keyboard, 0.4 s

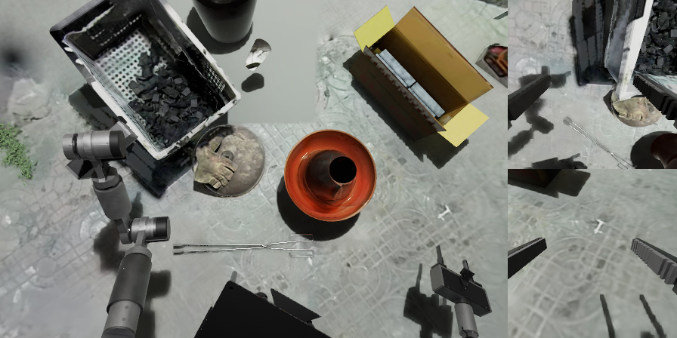R 679 1043 -179, 34 69 64, 88 1 -48, 92. L -386 857 146, -15 98 13, 73 2 69, 92. Base. Camera 1238, 0 99 12, 100 0 0

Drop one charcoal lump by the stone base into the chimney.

B 16 12 -2.1
